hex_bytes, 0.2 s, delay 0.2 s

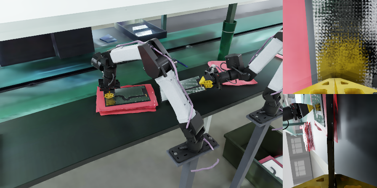R 308 601 925, -95 29 -6, 29 96 0, 3. L -168 649 881, -15 98 11, 97 12 21, 0. Camera 693, 0 59 81, 100 0 0

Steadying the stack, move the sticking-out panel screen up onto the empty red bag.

89E78F75B7FD8DA678FFF8107F66BF80A86779DFFF
